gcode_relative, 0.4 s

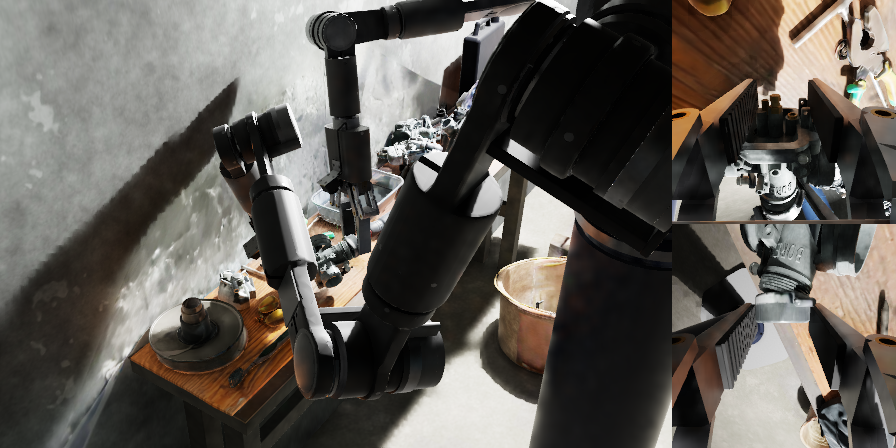R 420 30 76, -21 16 -96, 87 -41 -26, 38. L 484 108 39, 4 -46 -89, 79 -52 31, 37. Camera -120 886 774, 47 -69 -55, -83 -56 0

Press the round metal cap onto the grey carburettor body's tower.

T1 G91 G1 X0.4 Y2.5 Z-0.6 A-1.0 B0.4 C-3.8 S27.2
T2 G91 G1 X0.0 Y0.0 Z0.0 A0.0 B0.0 C0.0 S0.0
